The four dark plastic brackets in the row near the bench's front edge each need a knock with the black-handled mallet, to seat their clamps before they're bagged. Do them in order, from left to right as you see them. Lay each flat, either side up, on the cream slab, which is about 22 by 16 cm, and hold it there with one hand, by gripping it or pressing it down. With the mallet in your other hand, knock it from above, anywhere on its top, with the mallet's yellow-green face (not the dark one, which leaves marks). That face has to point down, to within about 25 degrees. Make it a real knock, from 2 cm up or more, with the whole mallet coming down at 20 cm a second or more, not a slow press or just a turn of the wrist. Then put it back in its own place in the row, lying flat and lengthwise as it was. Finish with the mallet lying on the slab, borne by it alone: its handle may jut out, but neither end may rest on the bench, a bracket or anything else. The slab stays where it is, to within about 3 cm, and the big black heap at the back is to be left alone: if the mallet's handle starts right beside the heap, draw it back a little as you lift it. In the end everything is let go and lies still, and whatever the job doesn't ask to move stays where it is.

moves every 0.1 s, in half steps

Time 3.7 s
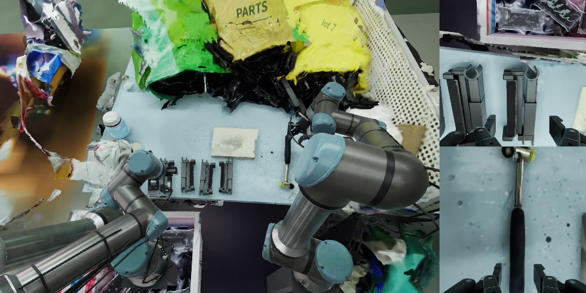C558 R582741402479598500403480516044 L440740361498595533400500495069

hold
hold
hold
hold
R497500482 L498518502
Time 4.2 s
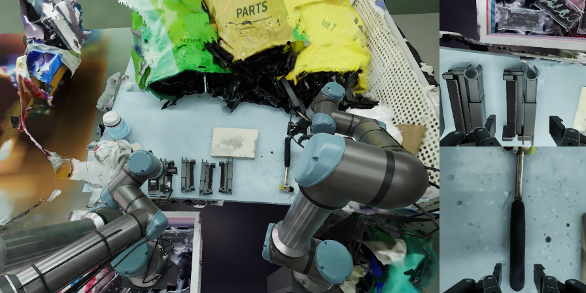C558 R582742402479598500403479516044 L440740361498595533400500495069

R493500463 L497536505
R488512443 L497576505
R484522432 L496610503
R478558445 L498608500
